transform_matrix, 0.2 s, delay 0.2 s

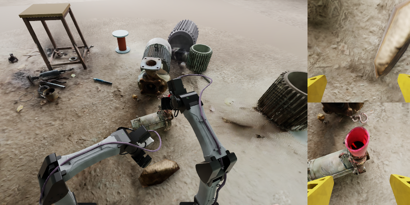R 442 -177 320, 63 2 -78, 4 -100 1, 76. L 228 -4 150, 12 -22 -97, -71 -70 7, 94. Camera -52 -59 886, 67 -2 -75, -1 -100 2
right matrix: 0.779 0.044 0.625 0.442 0.042 -0.999 0.018 -0.177 0.626 0.012 -0.780 0.320; gripper: 0.076
left matrix: 0.691 -0.713 0.116 0.228 -0.683 -0.697 -0.219 -0.004 0.237 0.072 -0.969 0.150; gripper: 0.094

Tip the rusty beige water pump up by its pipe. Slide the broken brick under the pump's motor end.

right matrix: 0.778 0.046 0.626 0.443 0.043 -0.999 0.019 -0.177 0.626 0.012 -0.779 0.320; gripper: 0.075
left matrix: 0.597 -0.801 0.038 0.221 -0.775 -0.588 -0.232 -0.061 0.208 0.109 -0.972 0.127
